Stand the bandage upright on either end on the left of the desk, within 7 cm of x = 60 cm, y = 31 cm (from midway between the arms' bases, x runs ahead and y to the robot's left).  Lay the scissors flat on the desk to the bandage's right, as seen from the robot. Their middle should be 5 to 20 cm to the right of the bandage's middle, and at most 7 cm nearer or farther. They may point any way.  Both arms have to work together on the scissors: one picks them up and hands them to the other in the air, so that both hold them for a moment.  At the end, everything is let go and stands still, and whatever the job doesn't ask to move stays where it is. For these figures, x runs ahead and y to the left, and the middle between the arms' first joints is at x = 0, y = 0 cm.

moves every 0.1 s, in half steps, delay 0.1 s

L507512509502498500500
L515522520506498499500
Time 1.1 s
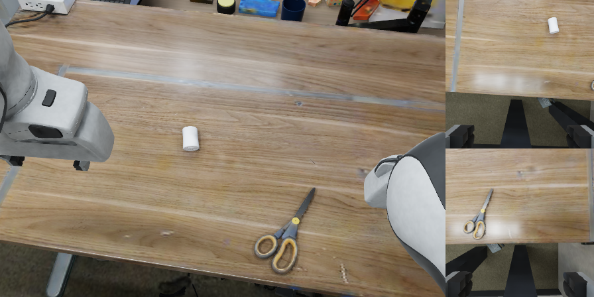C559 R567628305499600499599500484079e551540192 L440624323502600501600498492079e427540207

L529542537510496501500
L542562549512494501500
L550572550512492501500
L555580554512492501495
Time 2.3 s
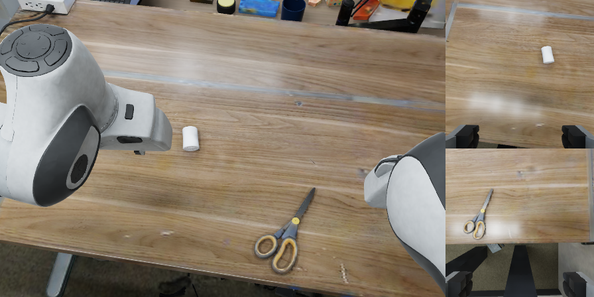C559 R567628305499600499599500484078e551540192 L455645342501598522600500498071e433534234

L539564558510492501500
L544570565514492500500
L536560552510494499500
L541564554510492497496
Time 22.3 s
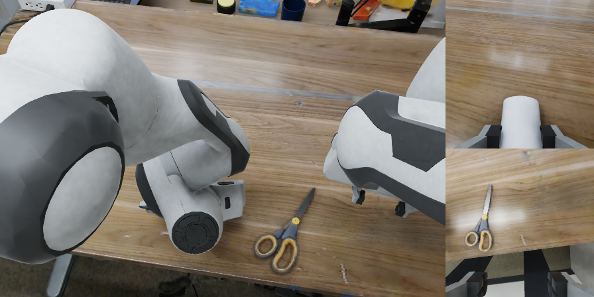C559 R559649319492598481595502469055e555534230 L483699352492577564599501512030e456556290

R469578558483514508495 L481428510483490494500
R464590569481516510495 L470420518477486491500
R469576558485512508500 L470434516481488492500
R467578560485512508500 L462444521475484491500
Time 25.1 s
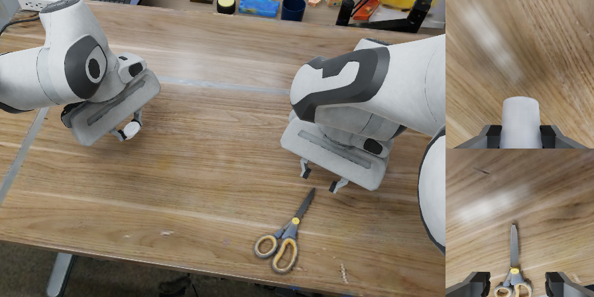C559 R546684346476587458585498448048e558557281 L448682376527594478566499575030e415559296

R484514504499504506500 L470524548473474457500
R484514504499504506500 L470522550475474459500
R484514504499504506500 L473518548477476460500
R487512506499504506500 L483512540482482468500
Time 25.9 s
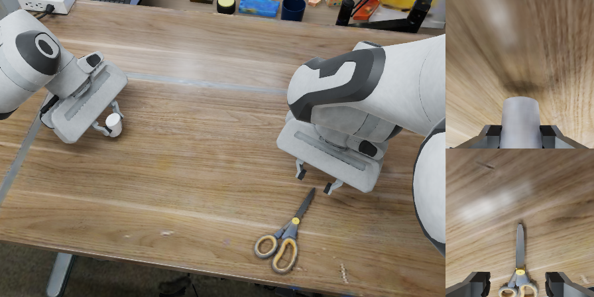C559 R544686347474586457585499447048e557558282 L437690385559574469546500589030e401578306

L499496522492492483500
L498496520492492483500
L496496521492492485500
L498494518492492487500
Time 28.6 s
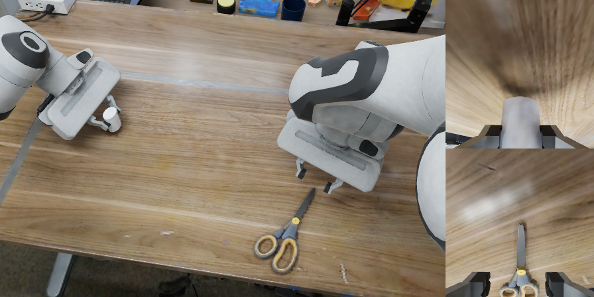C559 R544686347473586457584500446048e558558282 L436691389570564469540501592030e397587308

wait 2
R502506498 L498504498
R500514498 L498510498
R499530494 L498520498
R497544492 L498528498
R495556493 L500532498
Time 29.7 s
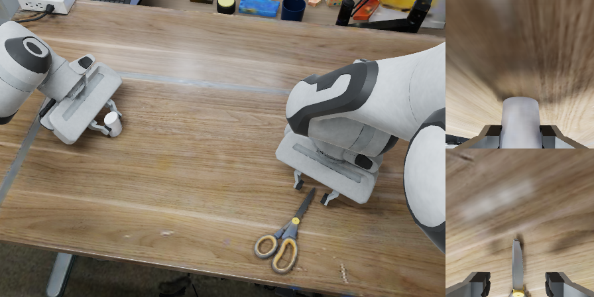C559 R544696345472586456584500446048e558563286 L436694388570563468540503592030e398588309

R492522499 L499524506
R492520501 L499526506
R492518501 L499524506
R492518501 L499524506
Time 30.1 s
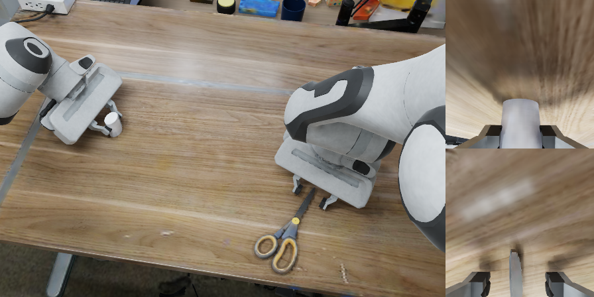C559 R544699344473586456584500446048e558565287 L436694388570563468540503592030e398589309

R490518501 L499524506
R490518501 L499524506
R490520501 L498524504
R490526501 L497524504
R490526501 L497524504504500502540
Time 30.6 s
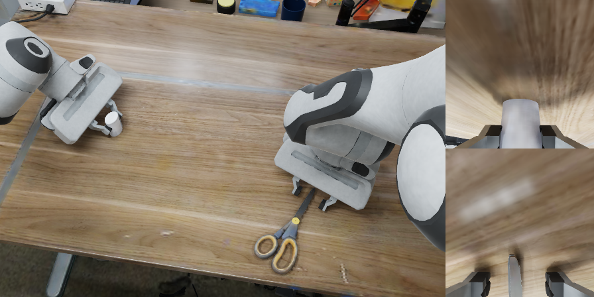C559 R544700344473586456584500446048e558565288 L436694388570563468540503592030e398589309

R490528501 L497524504504500502540
R490528501 L498520504504500502527
R490528501 L499514506506500501506
R490528501504500498495 L499508506506500501500
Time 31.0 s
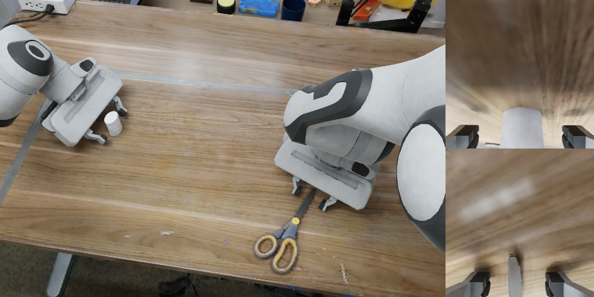C559 R544700344473586456584500446048e558565288 L435696388570563467539504592071e398590310

R490528501504500498495 L499506506506500501500
R488526501504500498495e495514511 L499506506
R490526499504500498495 L499506506
R492526499504500498495 L499506506
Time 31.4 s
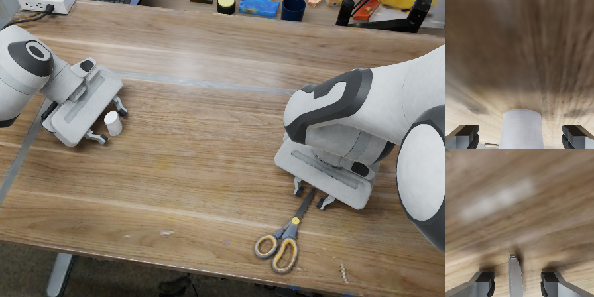C559 R544700344472586457584500446039e558565288 L435697388570563467539503592071e398590310

R490526499504500498495 L499506506
R484520500504500498495e493514511 L499506506
R486520500504498498495 L498506504
R486520500504498498495 L500504500
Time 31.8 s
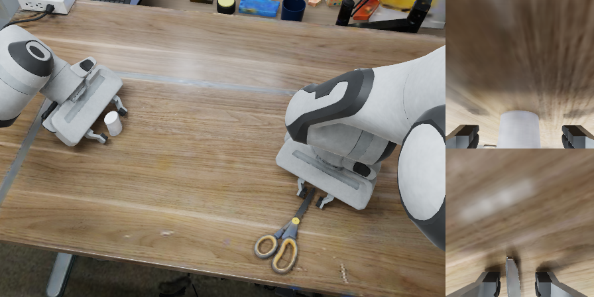C559 R545700344472586457584500445024e559565288 L435697389570564469539502592071e398590310

R488514497504498498495e493514511
R489514495504498498495
R491512495504498498495e493514511
R500500500500500500500 L500500500
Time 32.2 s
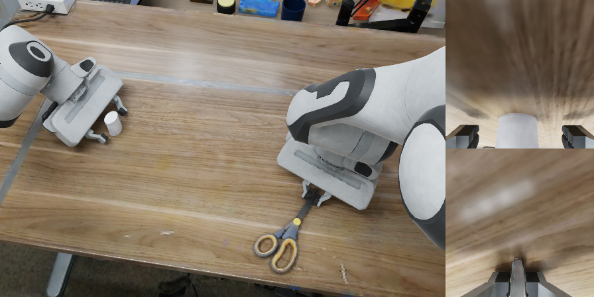C559 R545700344472586457584499445014e559565288 L435697389570564469539501592071e398590310

hold
R500498500
hold
hold
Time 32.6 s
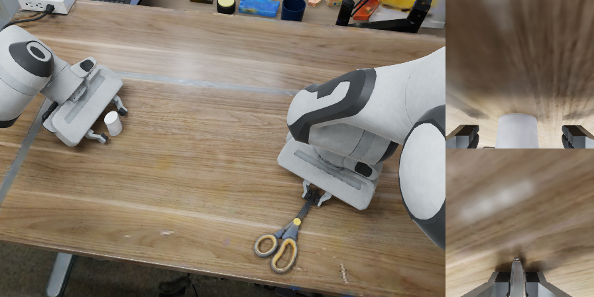C559 R545700344472586457584500445013e559565288 L435697389570564469539501592071e398590310

R500498500500500500494 L496492502
R500498500500500500494 L494482503
R500494498500500500491 L485460506
R500488498500500500495 L477438509
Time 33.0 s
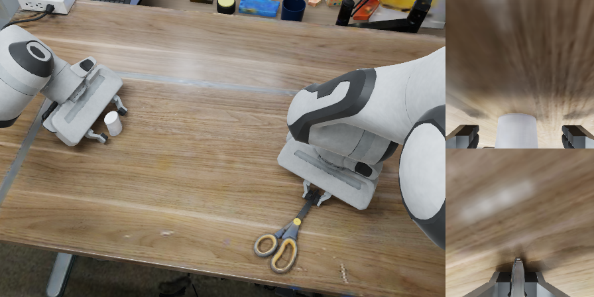C559 R545700344472586457584500445011e559565288 L435697390570565469539501592071e398590310

R494466501500502500495 L469408510
R490442503500504500495 L463386509
R464422516500512500490 L476380499496494502500
R437408528500522498490 L491384491495488507500
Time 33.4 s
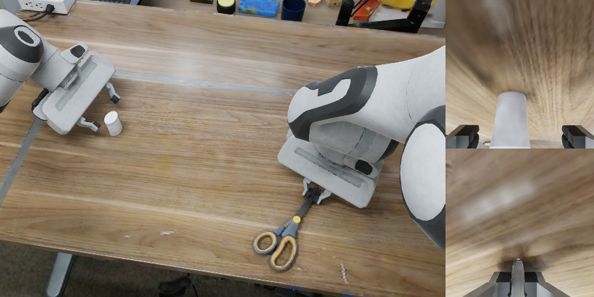C559 R545698345471586458583500444011e559564287 L432688393570565471539499592071e398586308

R417418534498528498490 L519408474493482511493
R408432535498530496490 L543432459493478513493
R405450534496532497490 L557452451494476515500
R432466522496526497490 L549470452493480513500
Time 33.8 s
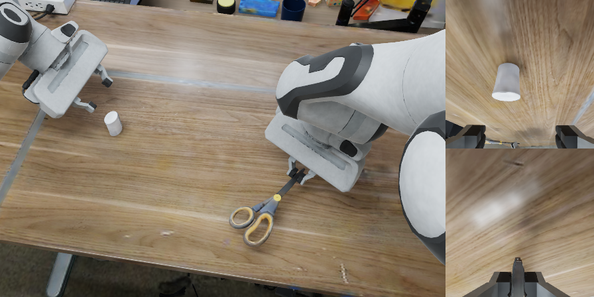C559 R532687353465586463574502433011e556561284 L434675394570568478530499595061e401575304

R434470524496526497490 L550474450494478515500
R433470530498528496490 L553472451496476517500
R424468537498532496490 L559470451496472519500
R435474532500526496490 L547472454496478515500
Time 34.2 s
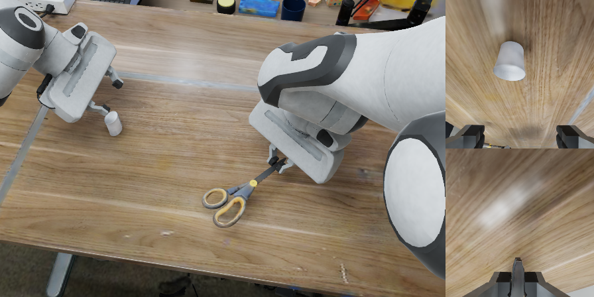C559 R524684356461586466567501425011e553561284 L441673391568571484522501598061e404568300

R432478534500526496490 L551470452496476517495
R428478537500530496490 L551470454498474516495
R419478544500534496490 L559468451498472518500
R434484536500526496490 L547472454496478515505
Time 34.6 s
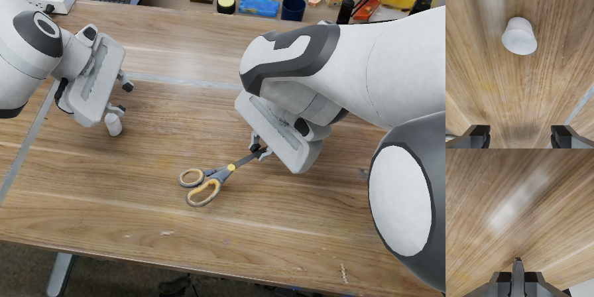C559 R514680361457586471557501418011e550561284 L449671387565575492511501599053e409561296

R432484538500526496490 L549472454496478517500
R428484541500530496490 L549472454496474517500
R419482548500534498490 L555472453498472518500
R432486538500526498490 L545474456498478514500
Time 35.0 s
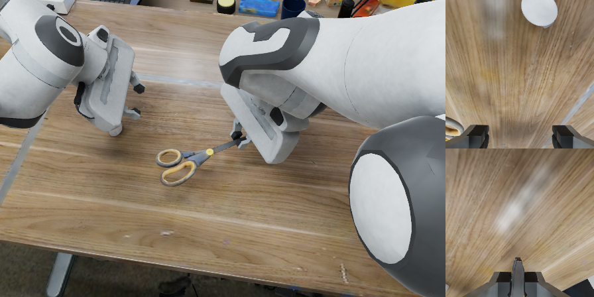C559 R504677367455586477546500411011e547561284 L456668384561579499500501600054e415555292

R434486536500524498490 L545474456498478514495
R442488533500524498490 L537476459497478512495
R444488535500524498490 L534478464497478512495
R449490530500522498490 L532480464497482510500
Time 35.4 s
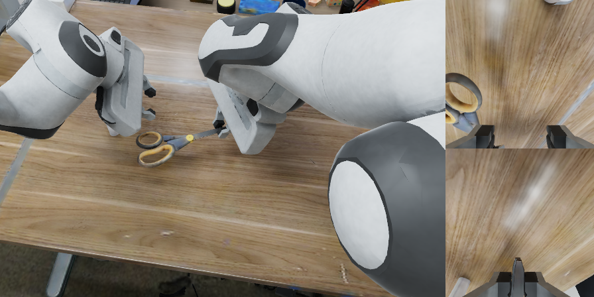C559 R495674372453586482536500407011e544563285 L463665381556583505490500600045e421550288

R455490528500520498490 L528482466497484510500
R464494520500516498490 L521484471497486508500
R470494518500514498490 L517486474497488506500
R472496516500512498490 L515488476497490506500
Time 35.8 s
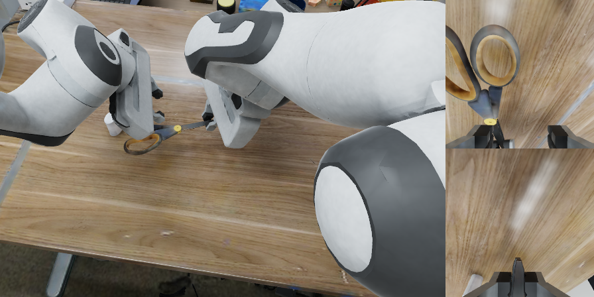C559 R489673375452586485529500404011e541564286 L467664378552585509484500599046e424548285

R474496515500512498490 L515490476497490504500
R474494515500512498490 L515490478497490504500
R474494515500512498490 L515488478498490504500
R475494513500510498490 L515488478498490504500
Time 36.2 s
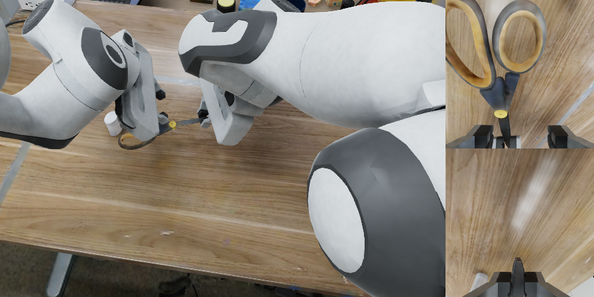C559 R487672376451586487526500403011e541565286 L469663378551585510482500598046e425547284

R481496510500510498490 L512490478498492504500
R485498508500508498490 L508492481497494504500
R489500507500506498490 L506492481496496502500
R491500505 L504492483
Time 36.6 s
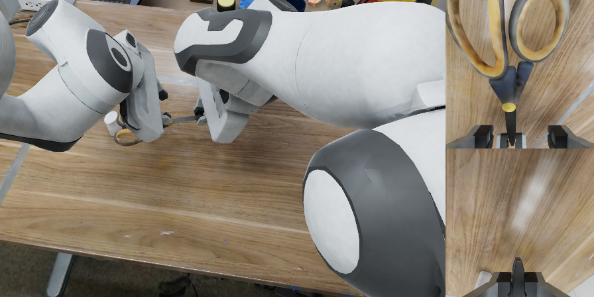C559 R486672377451586487524499403011e540565286 L470663377550586511480499598046e426546283

R491500505 L502494484
R491500505 L502494484
R491498505 L502494484
R491498505 L502494484
R492498503 L502494484
R492498503 L502492486
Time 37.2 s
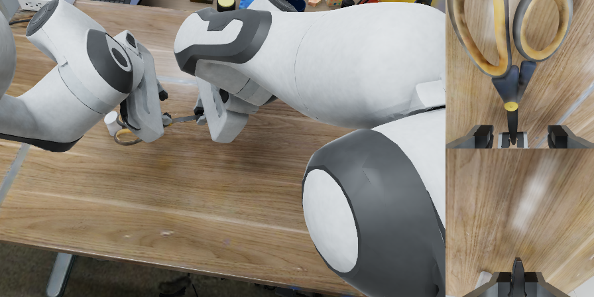C559 R485672377451586487524499403011e540566287 L470663377550586511479500598046e427546283

R492500503 L503494488
R494500503 L501496492
R494500503 L500498496
R494500503
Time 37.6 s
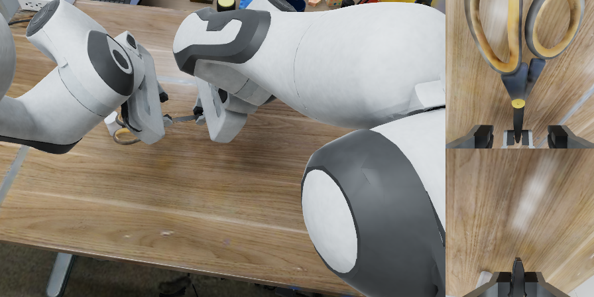C559 R485672377451586487524499403011e540566287 L471662375549586511478500598046e427545282

R494500503
R494500503
R496500502
hold
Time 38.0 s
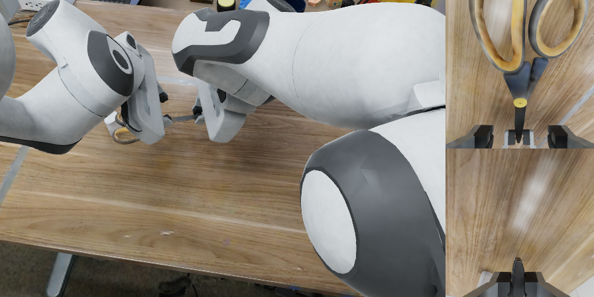C559 R485672378451586488523499403011e540566287 L471662375549586511478500598046e427545281

hold
hold
hold
hold
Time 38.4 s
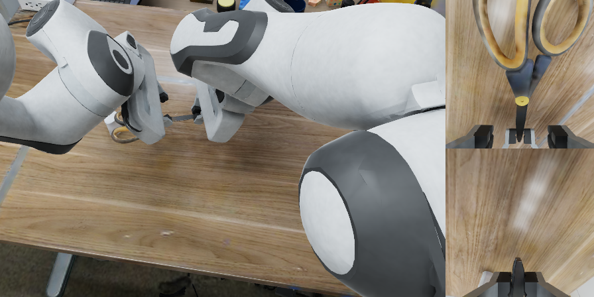C559 R484672378451587488522499402011e539566286 L471662375549586511478500598046e427545281

L502506500
L506510501
L512524503
L517536506
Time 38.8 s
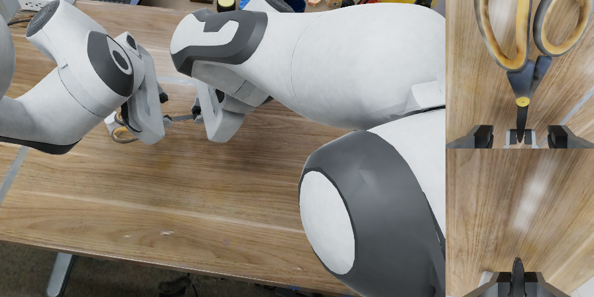C559 R484672378451587488522499402011e539566286 L471662375549587510478501598046e427545282

L521546510
L524550513
L524546515
L522540517
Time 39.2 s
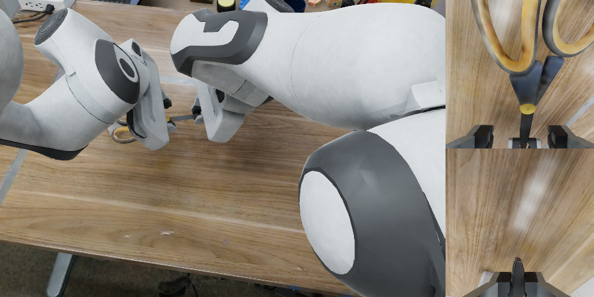C559 R484672378452587488522499402011e539566286 L473667374549587510478501598046e427547284

L521534520
L519530522
L517528522
L517528522
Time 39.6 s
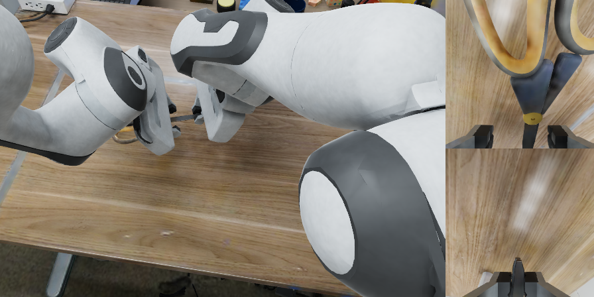C559 R484672378452587488522499403011e539566287 L474670374549587510479501598046e427549287

L515526520
L513524521
L510520519
L508516519
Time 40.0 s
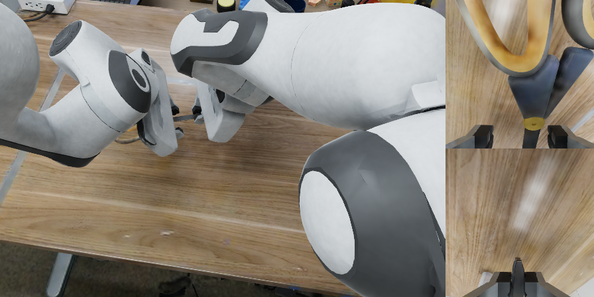C559 R484672378452587488522499402011e539566287 L475672374549587510478501598046e427550288

L508514519502500500491
L508514517502500500491
L508514517502500500483
L508514515502500500483
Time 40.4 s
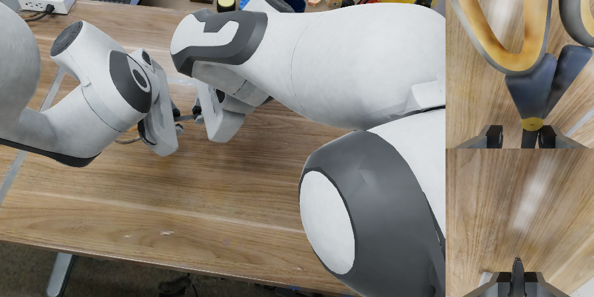C559 R484672378452587488522499402011e539566287 L476672375549587510478501598031e427550289

L506514515502500500483
L509516509500500498489
L511514509500500498490
L511514509500500498494
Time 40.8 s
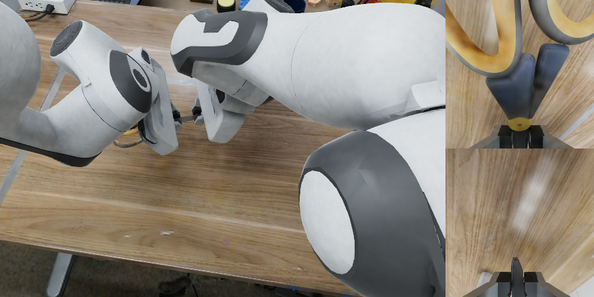C559 R484672378452587488522499403011e539566287 L475672376548587511478500597013e426550289

L511514509500500498494
L511514509500500498494
L511514509
L509514507
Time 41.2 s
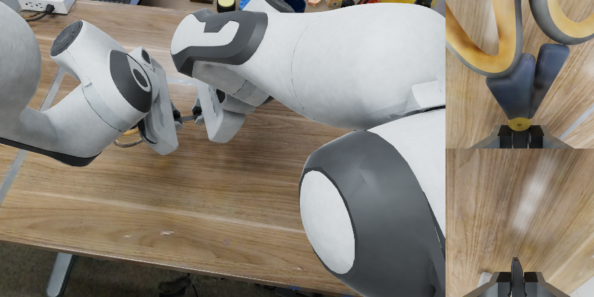C559 R485672378452587488522499402011e539566287 L476672376549587511478500597013e426551289

R496498500 L507514505
R494496499 L502512504
R492494497 L502510502
R492492497 L500508502
